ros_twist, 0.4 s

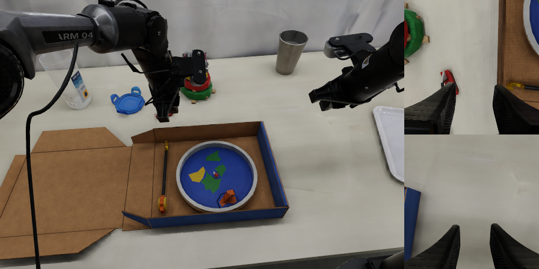R 319 -267 165, 41 5 -91, 13 -99 0, 28. L 386 74 137, 27 -12 -96, -96 7 -28, 35. Camera -49 37 548, 63 -4 -78, -9 -100 -2

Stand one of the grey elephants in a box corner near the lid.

right_twist: {linear: {x: 0.000, y: 0.000, z: 0.000}, angular: {x: 0.00, y: 0.00, z: 0.00}}
right_gripper: {position: 0.029}
left_twist: {linear: {x: 0.109, y: -0.026, z: 0.016}, angular: {x: -0.36, y: 0.07, z: 0.61}}
left_gripper: {position: 0.036}
